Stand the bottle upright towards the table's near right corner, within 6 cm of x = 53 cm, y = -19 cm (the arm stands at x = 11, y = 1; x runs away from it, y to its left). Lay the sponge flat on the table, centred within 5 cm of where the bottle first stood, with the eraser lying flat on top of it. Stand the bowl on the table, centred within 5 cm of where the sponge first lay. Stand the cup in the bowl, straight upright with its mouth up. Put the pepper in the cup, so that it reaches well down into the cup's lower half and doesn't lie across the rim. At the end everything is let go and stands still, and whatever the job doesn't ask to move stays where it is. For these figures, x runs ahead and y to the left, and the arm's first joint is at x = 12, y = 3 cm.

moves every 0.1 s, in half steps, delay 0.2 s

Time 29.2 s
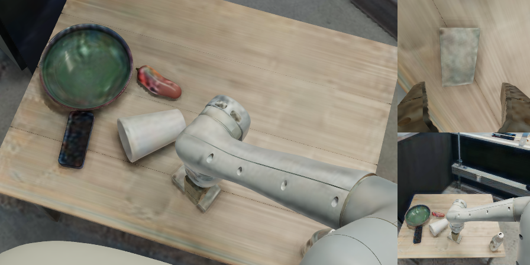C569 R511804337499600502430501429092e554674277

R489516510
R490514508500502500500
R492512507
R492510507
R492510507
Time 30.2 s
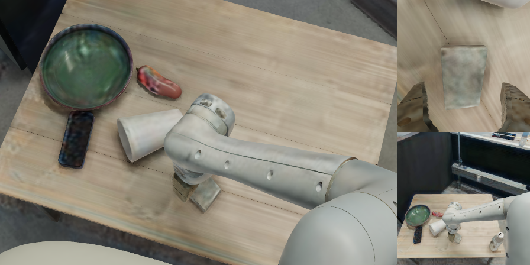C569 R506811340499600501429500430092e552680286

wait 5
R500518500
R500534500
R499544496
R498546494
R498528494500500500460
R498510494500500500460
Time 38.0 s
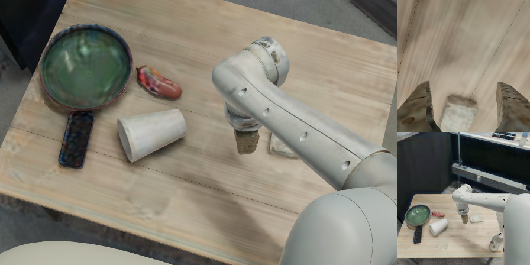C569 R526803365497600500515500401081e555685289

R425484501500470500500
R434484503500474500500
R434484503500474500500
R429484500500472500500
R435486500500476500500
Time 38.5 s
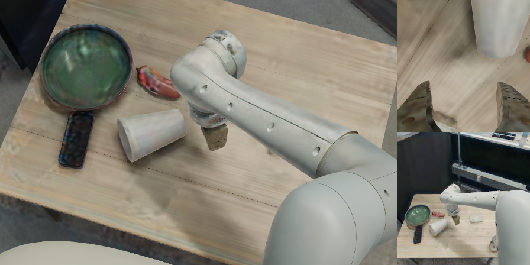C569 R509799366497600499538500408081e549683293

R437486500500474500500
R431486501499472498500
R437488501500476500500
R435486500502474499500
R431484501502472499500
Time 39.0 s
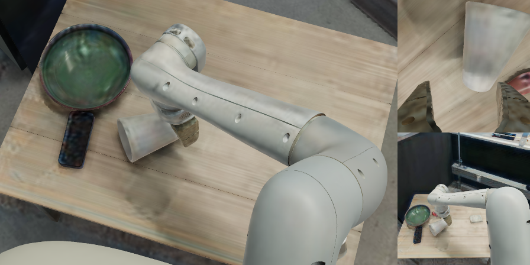C569 R492796366498600498558500419081e542682298

R433486501500474500500
R435488502500476500500
R432486503500474500500
R433486501500474500500
R431488501500476500500
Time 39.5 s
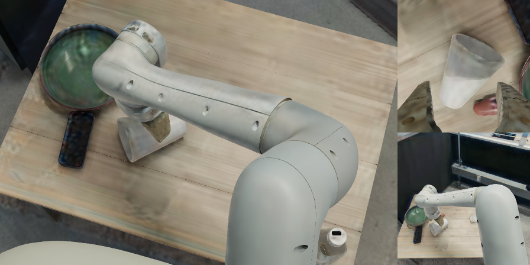C569 R476793367499600498575500434081e534682303

R427490503500474500500
R427494503500474500500
R429502500500476500500
R427506501500474500500
R422508500500474500500
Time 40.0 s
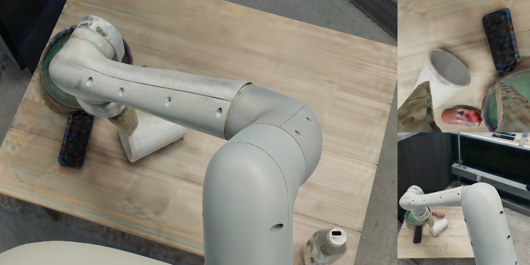C569 R459790368499600498588500453081e525683310

R430526499500476500500
R438544497498476501500
R446550496498480501500
R466532498500488500500
R481530500500490500500
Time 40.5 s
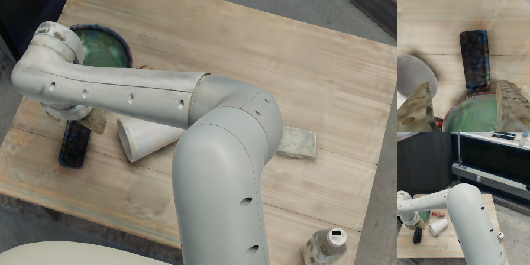C569 R443796368499600498596500473081e514688317

R490534501500492500500
R491536499498494501500
R493530498500494500500
R496524499500494500500
R497520497
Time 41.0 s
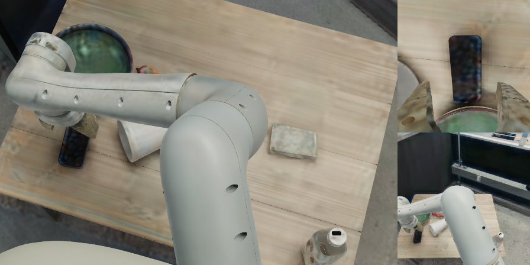C569 R438804368499600498598500480081e511692321

R497518499500496500500
R496516499
R497518497499496498500
R497518497
R497510497
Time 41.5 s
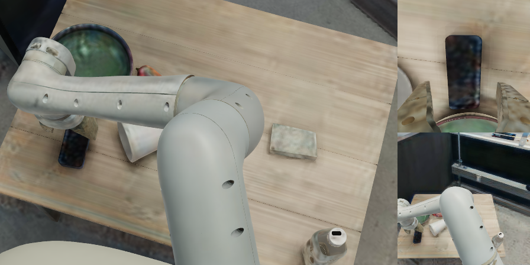C569 R437808368499600498599500484081e510695322

R497504499
hold
hold
R500520500
R500538500
R500548500
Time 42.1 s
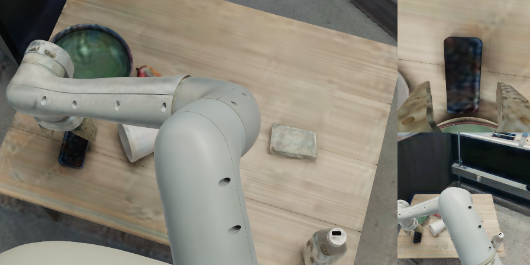C569 R437811368500600498599500485081e508696323

R500548500
R499528498498500501460
R499510498498500501460
R502502499500500500460
R503502497500500500460
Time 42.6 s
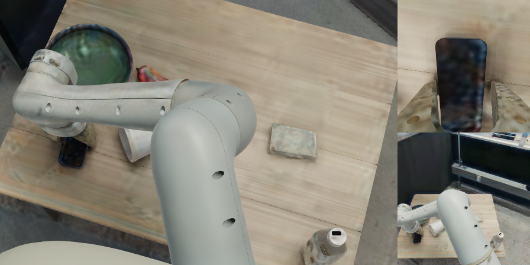C569 R436819368499600498599500485059e507701326

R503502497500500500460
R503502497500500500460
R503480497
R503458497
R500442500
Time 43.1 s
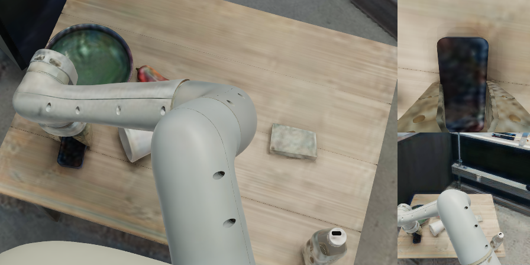C569 R437819368499600498599501485050e508700325

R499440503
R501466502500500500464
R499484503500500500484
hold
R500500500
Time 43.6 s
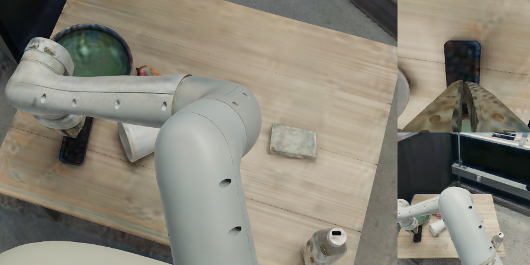C569 R437808368499600498599500485000e509695323

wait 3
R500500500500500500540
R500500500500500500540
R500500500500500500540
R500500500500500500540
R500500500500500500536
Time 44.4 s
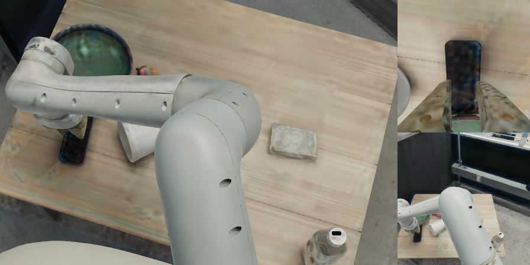C569 R437808368500600498599500485038e509695323

R500500500500500500521
R500500500500500500506
hold
hold
hold
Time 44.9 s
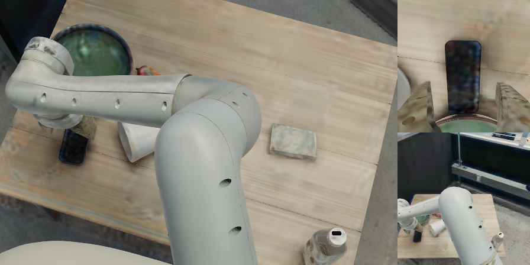C569 R437808368500600498599500485080e508696323

R500520506
R499540511500498500500
R500556506
R500562500
R501540497500500500460
R501514497500500500460
R499502498500500500460
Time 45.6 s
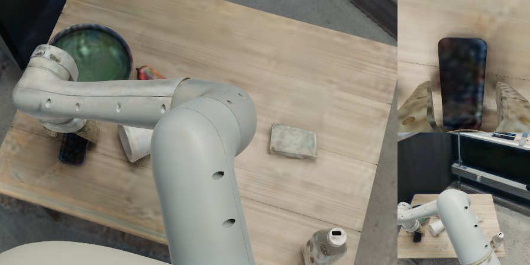C569 R437819370499600498599500486066e507701325

R501504497500500500460
R501504497500500500460
R501504497498500501460
R498502482
R498500467
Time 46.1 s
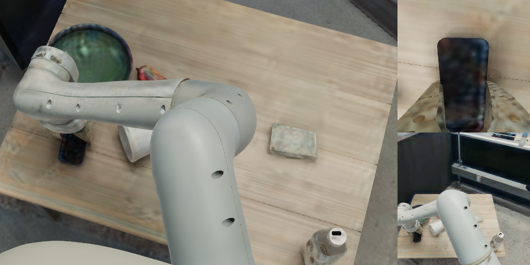C569 R437819370499600498599500486050e507701326

R496486463
R496470470
R498446482
R501432489
R499454496
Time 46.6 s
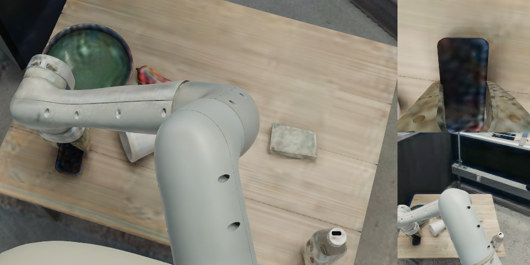C569 R436815363499600497599500486050e509698324

R499482498
hold
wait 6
R515458501500490500490
R532414500500480500490
R561408507502474499490
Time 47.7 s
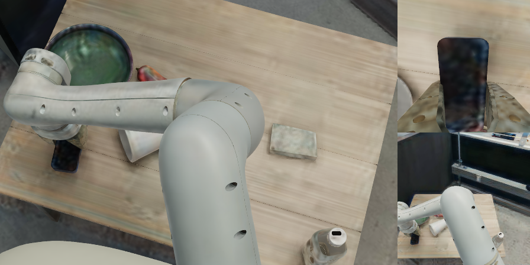C569 R436807362499600497599500488050e511692320

R585426508502470499490
R590458506502474499490
R582478505503480501490
R577490502500480500490
R551494502500488500490
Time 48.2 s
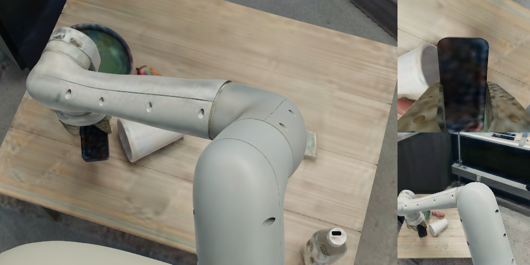C569 R455790362500600497599500515050e524682309

R551498502500488500490
R564502502500478500490
R577502502502476499490
R549502503502488499490
R549502503500488500490
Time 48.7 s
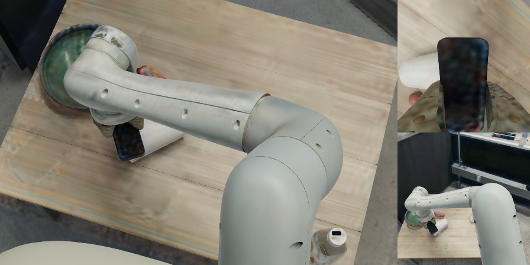C569 R468790362501600497595500532050e532681303

R560504504501478502490
R573506504500478500490
R577508502500478500490
R577508502500476500490
R574510501500478500490
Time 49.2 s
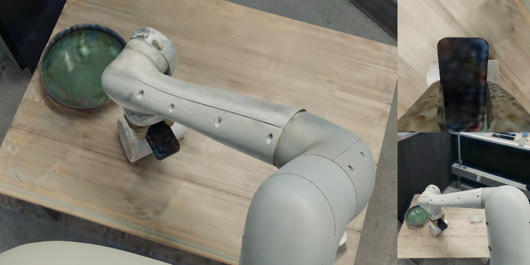C569 R482790362501600498587500550050e540680297

R572510502500478500490
R575510503500476500490
R573508506502480499490
R573508504502480499490
R575508503500476500490
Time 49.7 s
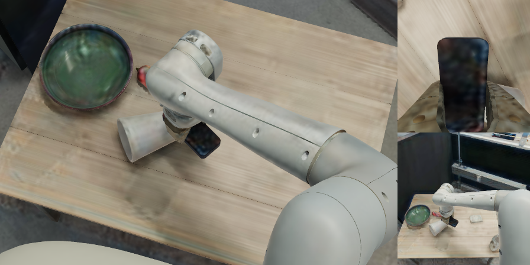C569 R500792362502600498572500569050e549680290

R575510503500478500490
R573510504501480502490
R575510503501478502490
R577510504500478500490
R549508503500488500490
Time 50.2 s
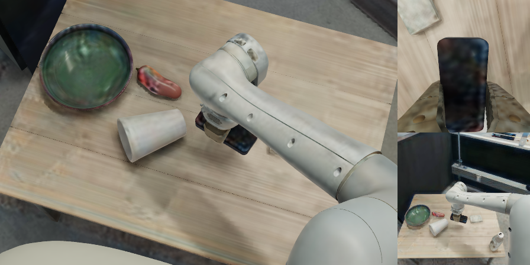C569 R518794362502600499554500584050e555682284

R549510501500490500490
R562512503500482500490
R577514502500480500490
R551510502500488500490
R551514500500490500490
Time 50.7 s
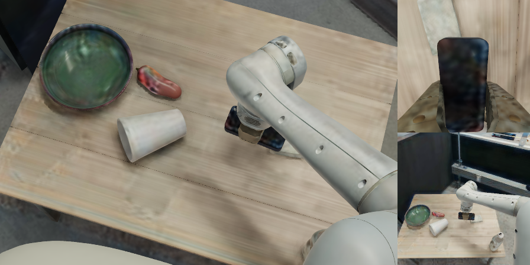C569 R533796362502600499538500592050e560684280

R560520504501484502490
R574524501500484500490
R551518500500490500490
R532528502500492500490
R527540504500490500490
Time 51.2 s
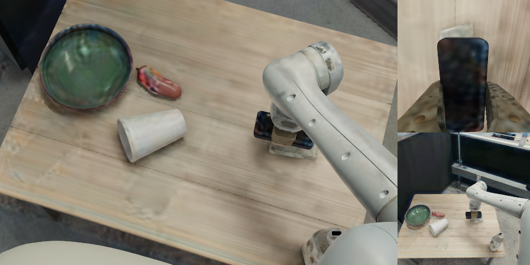C569 R549800362502600499525500597050e565688278

R525542500500492500490
R521534500
R520526502500496500490
R513524502
R507522502
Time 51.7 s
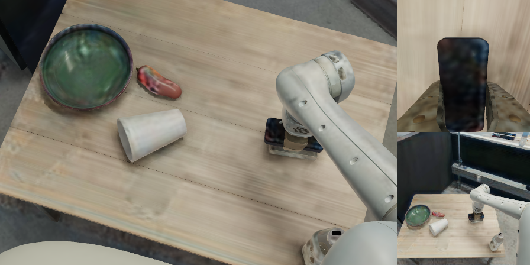C569 R554808362502600499517501598050e567693279

R503518501
R503518501
R503518501
R503518501
R501512502
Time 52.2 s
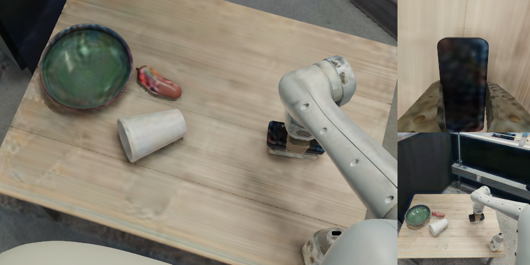C569 R554812362502600499517500599050e568695279

R501506502500500500538
R501504502502500499538
R501504502502500499531
R500502500500500500511
hold
